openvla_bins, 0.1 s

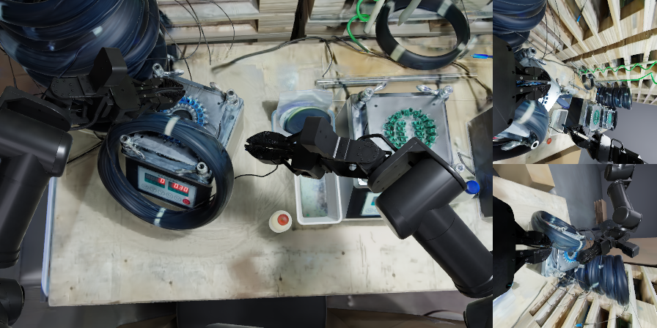R 13 -37 800, -82 -14 55, 30 -93 20, 6. L -146 -152 831, 73 -20 65, 41 89 -20, 5. Camera 1097, 0 -21 -98

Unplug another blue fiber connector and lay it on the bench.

128 128 128 128 128 128 0 128 127 122 128 128 128 0
